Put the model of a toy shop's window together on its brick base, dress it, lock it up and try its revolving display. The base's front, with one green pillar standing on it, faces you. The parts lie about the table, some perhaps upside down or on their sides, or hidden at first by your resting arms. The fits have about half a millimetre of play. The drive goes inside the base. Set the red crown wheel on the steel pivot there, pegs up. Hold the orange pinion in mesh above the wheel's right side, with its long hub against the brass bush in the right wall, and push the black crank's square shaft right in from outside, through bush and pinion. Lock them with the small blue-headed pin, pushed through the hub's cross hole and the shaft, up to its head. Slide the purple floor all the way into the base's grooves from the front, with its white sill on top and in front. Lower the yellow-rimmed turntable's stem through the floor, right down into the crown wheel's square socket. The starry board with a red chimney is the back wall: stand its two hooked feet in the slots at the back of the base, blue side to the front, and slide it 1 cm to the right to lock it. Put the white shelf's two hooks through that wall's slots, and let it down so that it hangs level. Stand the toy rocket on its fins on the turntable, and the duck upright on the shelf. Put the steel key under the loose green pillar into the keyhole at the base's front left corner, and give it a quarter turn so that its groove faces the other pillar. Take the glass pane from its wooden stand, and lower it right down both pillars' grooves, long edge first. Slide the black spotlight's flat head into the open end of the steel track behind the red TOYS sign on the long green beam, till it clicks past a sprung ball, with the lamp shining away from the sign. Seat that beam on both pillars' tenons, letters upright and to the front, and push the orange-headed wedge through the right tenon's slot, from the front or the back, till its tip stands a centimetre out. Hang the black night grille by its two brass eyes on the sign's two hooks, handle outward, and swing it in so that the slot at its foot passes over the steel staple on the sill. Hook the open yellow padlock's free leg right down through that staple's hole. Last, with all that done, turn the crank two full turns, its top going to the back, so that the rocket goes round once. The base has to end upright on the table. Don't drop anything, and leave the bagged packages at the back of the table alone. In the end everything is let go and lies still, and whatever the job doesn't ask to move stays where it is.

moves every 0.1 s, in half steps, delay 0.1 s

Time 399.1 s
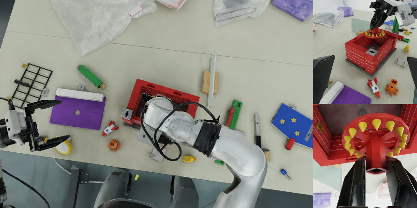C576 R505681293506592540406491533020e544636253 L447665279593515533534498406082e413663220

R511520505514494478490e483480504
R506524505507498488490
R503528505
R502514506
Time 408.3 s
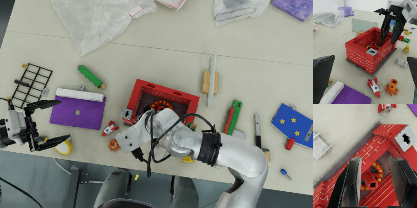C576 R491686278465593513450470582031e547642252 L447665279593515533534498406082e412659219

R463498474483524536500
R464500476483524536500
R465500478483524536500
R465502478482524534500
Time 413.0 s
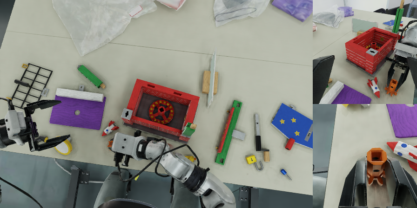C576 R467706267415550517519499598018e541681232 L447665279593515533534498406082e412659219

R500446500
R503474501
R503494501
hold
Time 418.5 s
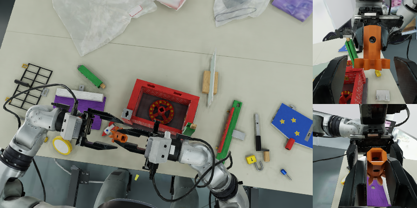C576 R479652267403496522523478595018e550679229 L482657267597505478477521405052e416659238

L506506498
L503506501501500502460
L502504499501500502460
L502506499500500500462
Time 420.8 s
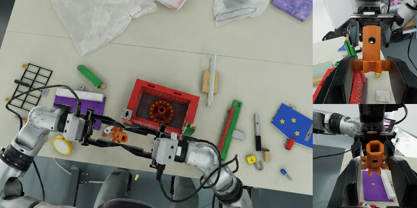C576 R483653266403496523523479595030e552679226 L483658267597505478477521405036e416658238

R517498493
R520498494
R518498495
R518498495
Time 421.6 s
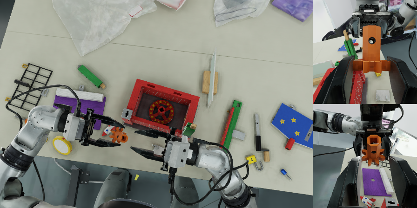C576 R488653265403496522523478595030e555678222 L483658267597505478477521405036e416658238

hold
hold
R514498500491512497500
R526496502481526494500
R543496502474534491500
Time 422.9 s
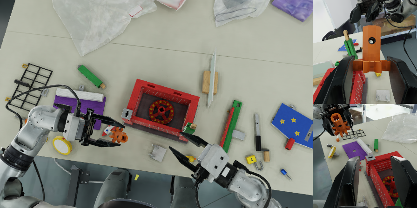C576 R513653265422520560561501579035e567667208 L483658267597505478477521405036e416658238

R577510503482526495500
R578510505484524494500
R584514506484526494500
R582516507484526494500
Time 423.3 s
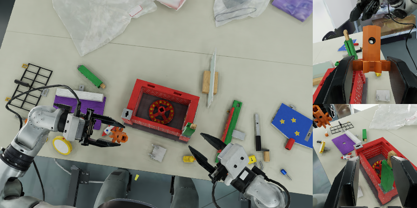C576 R524655265430528566570506571035e568664202 L482658267597505478477521405036e416658238

R584518506484528494500
R585522505483528492500
R588526505483528492500
R588530505483528492500
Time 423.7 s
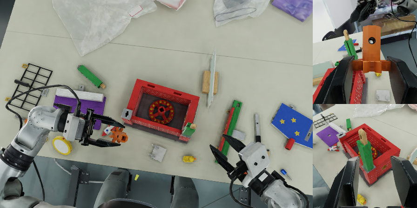C576 R539660265443539572581511558035e569662197 L482658267597505478477521405036e416658238

R590534504483528492500
R587534503483528492500
R585538505484528491500
R583542504484528491500
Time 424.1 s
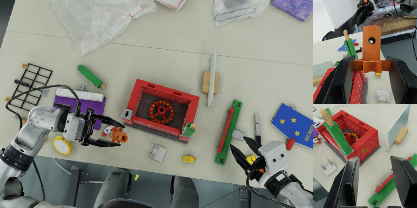C576 R552666265455548575589513544035e569660194 L482658267597505478477521405036e416658238

R577548503483526490500
R574554502482526491500
R572560502482528491500
R568562500482528491500
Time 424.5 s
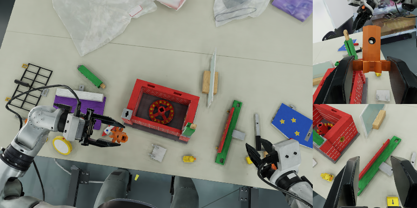C576 R564675266468557576594514530035e569659193 L482658267597505478477521405036e416658238

R562568499482526491500
R557574498482526491500
R552574498483526492500
R538550498488518493500
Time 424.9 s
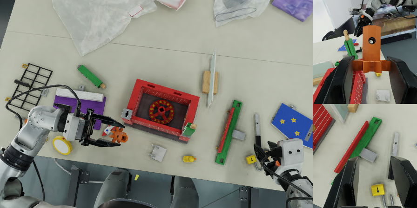C576 R572687266481566573598512514035e568661193 L482658267597505478477521405036e416658238

R528544498489516495500
R522540497491514494500
R519540496491514494500
R519536496491510494500
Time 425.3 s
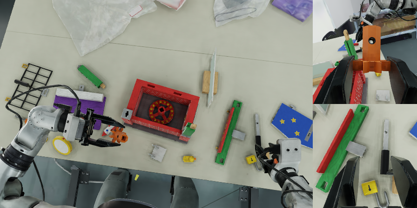C576 R575693266487569571599511508035e567663194 L482658267597505478477521405036e416658238

R518528498492508496500
R515522497494508495500
R513518498495508496500
R512518497495508496500
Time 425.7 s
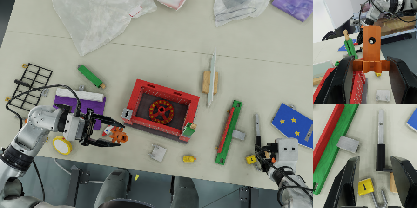C576 R576698266491572569599510503035e567664195 L482658267597505478477521405036e416658238

R512518497495506496500
R514520495495506496500
R512512497498506497500
R511506498
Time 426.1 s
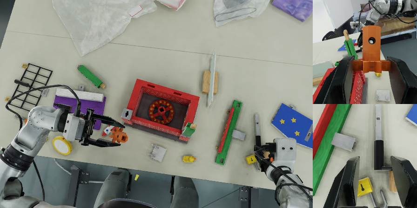C576 R577701266493573567600510500035e566666196 L482658267597505478477521405036e416658238

R509500499
R509498499
R509498499
R509498499
R508498497
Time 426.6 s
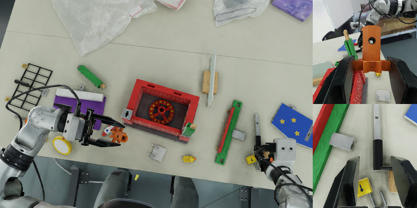C576 R577701266494573568600509499035e566666195 L482658267597505478477521405036e416658238

R506498498
R504498499
hold
hold
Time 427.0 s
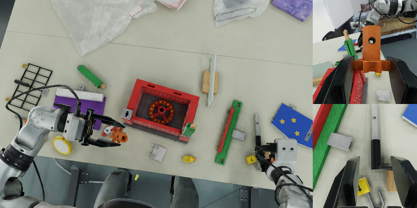C576 R578701266495573568600509499035e566666196 L482658267597505478477521405036e416658238

hold
R501518509499500498493
R504538519499500496493
R500546524
R496546522
R495536518
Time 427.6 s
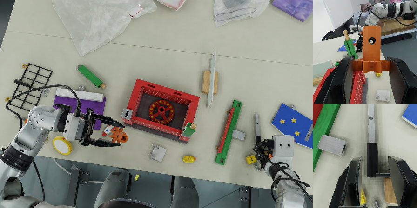C576 R579707269497574568600506498029e566668198 L482658267597505478477521405036e416658238

R494530516
R494520509
R492512506
R492506503
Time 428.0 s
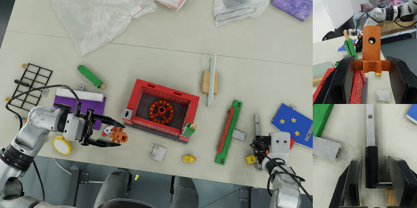C576 R579710271497574567600506498029e565669200 L482658267597505478477521405036e416658238

R492502503
R493502505500498500471
R492502503500498500471
R495502503500498500484
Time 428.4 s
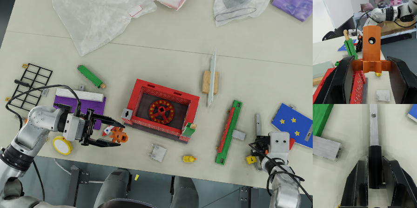C576 R579710271497574567600506498015e565669200 L482658267597505478477521405036e416658238

R496502501500498500486
R497502499500500500486
R499502498500500500486
R497472499
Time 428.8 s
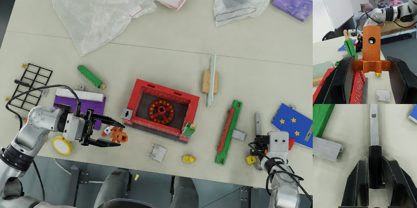C576 R579710271497574567600505499015e565669201 L482658267597505478477521405036e416658238

R499442498
R500446500
R502466503
R501486502
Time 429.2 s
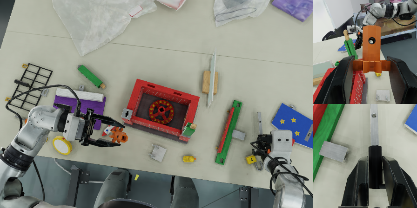C576 R578704271496575567600506499015e567667201 L482658267597505478477521405036e416658238

R504490502
R504490502
R504492502
R504494502
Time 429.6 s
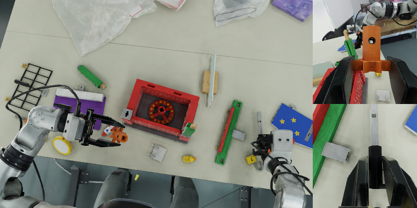C576 R578704271496574567600506499015e567667201 L482658267597505478477521405036e416658238

R501496502
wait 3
R494492502500484500490 L518518512500498514490
R488488503499468498490 L533536523501498530490
R479486505501456497490 L546556532502496542490
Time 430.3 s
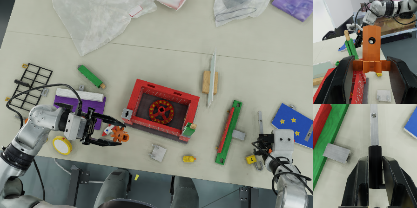C576 R578701272492574567600505507015e568665201 L485658269597512478476522405036e417658241

R473494504499454498490 L546566532500496546490
R466494507502452499490 L547570533498494547490
R464496508501452497490 L545570534498494547490
R461498507499454498490 L544570533497494548490
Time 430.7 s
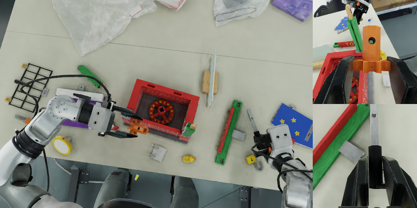C576 R573699273476573564595504531015e570660202 L492666273592533479472518406036e421657249

R460498508499454498490 L543570534498494547490
R457504505499454498490 L541568535499494549490
R457506505498452497490 L542568537501492548490
R457508505498452497490 L540566538502492549490
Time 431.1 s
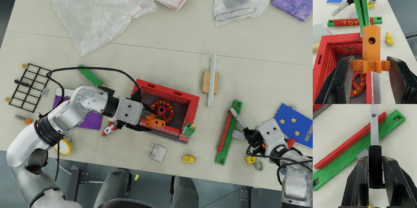C576 R565697275459572556583503556015e571658207 L501675279581556481470511405036e431655259

R460510505498454497490 L539566536502492549490
R461516503498454497490 L538564537504494548490
R462518502499454498490 L536562538503494547490
R474516498499470498490 L520542530503494532490
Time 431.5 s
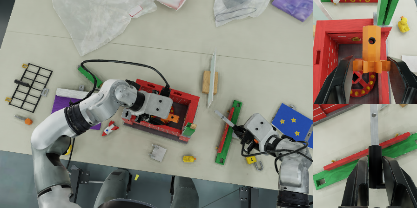C576 R557697277445573541561501579015e571658214 L510686284561577483469503405036e446653267

R479516497499470498490 L515536526505494528490
R478512500499466498490 L514532524505496525490
R482510502499470498490 L520524518505500521490
R486516497496472498490 L506526515505498514490
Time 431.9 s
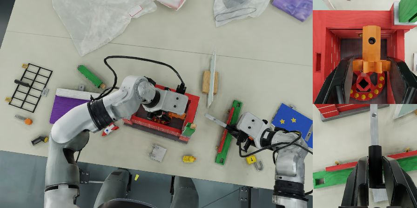C576 R554698278439573531546500589015e569660219 L513692288549586485472499404036e455651269

R488516496496472498490 L500524510505500507490
R487514499499470498490 L502522506
R495512496499480498490 L503514505
R492510496497488499490e501488512 L504512502
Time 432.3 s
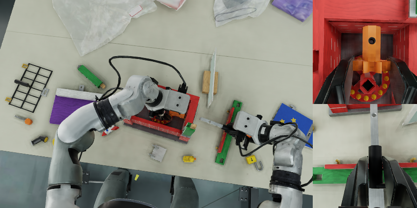C576 R552700278436573522532500595015e568660224 L513696289547587485473499404036e457652269

R490506500e503486505 L504512502
R484504501 L504516502
R482506502 L504516502
R485502503 L504516502
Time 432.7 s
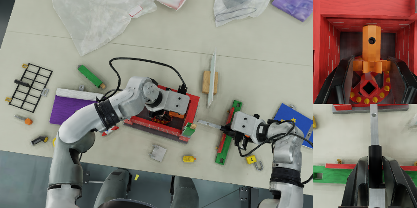C576 R551701277436574519530501596015e568659225 L513698289547587485473499404036e457653268

R489502502 L506510501
R494502502 L506504501
R496502501 L503500501
R496502501 L503500501
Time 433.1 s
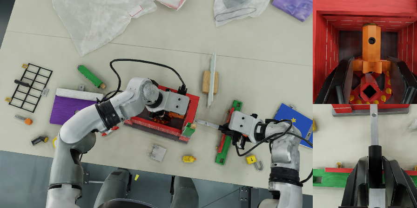C576 R550701278436574519529501596015e568659225 L513700289547587485473499404036e458654268

hold
L506500501
L503498501
hold
hold
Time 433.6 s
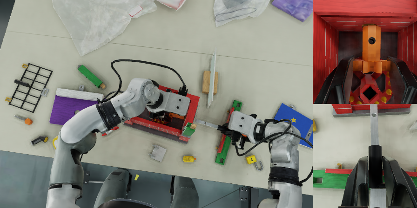C576 R550701278435574519529501596015e568659225 L513700289547587486472500404036e458655268

hold
L501504502
L504510502
L504512502
L502514499
L501516497
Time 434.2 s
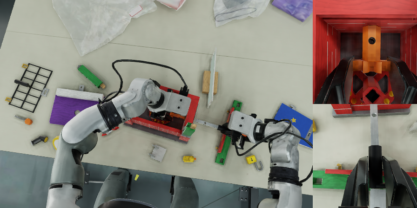C576 R550701278435574519529501596015e568659225 L514701289547587487471501404036e459655268

L502514496
L501510497
L499506498
L501506497
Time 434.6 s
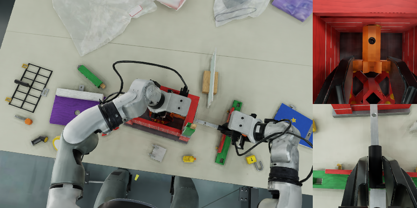C576 R550701278435574519529501596015e568659225 L514702289547587487472501404036e459655268

L499506498
L498506497
L501504497
hold
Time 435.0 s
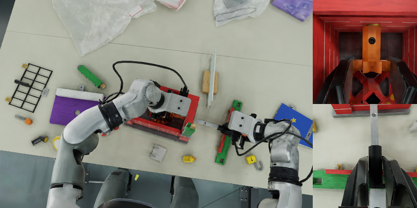C576 R550701278435574519529501596015e568659225 L514702289547587487472501404036e459656268

hold
hold
L499500498
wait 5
R498498501500498500490
R497498502
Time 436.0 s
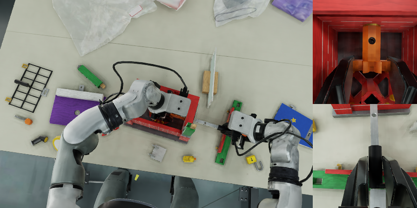C576 R549701278435574519529501596015e568659225 L514702289547587486472500404036e459656268

R492500503
R489502502
R488502501
R489500502
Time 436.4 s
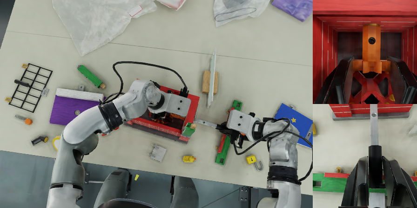C576 R548701279435573519529501596015e567659226 L514702289547587486471500404036e459656268

R489500502e503488505
R489502502498498501490e503486505
R485500503
R483500504
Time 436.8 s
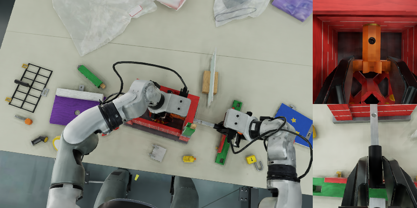C576 R546701279434574517528502596015e568658226 L514702289547587486471500404036e459656268

R483500504
R483498504
R488498503
R492498503
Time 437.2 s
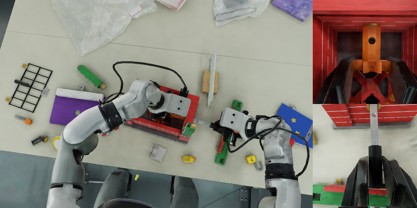C576 R544701280434573518528502596015e567657227 L514702289547587486472500404036e459656268

R496500501
hold
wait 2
L500500500502500499509
hold
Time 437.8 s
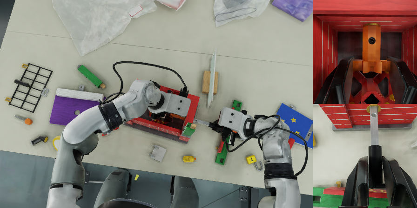C576 R543701280434573518528502596015e567658227 L514703289547587487472500404036e459656268

hold
hold
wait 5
R495498503500500500508
R489498505
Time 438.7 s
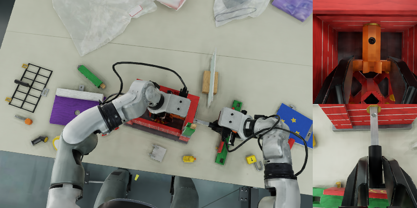C576 R543701280434573518528502596015e567658227 L514702289547587487472501404036e458656268

R486498505
R486498505
R485498506
R483500507
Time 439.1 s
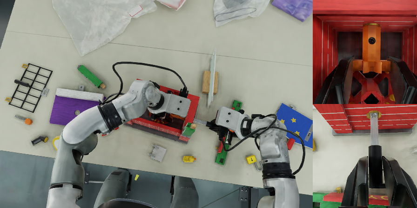C576 R541701281434573518528502596015e567658227 L514702289547587487472501404036e458656268

R485500506
R492500503
hold
hold
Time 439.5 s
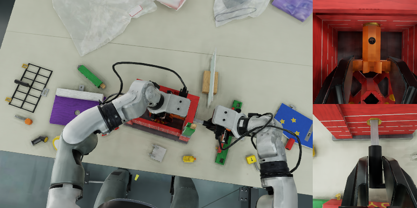C576 R539701281434573518528502596015e567658228 L514703289547587487472501404036e458656268

hold
hold
R492500503
R488500503
R488500503
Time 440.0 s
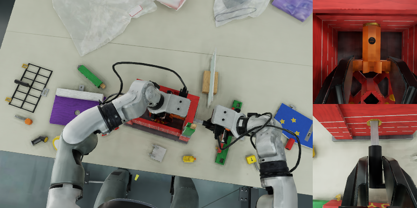C576 R538701281434573518528502596015e567658228 L514703289547587487472501404036e458656268

R488500503
R486498505
R489498505
R487500506
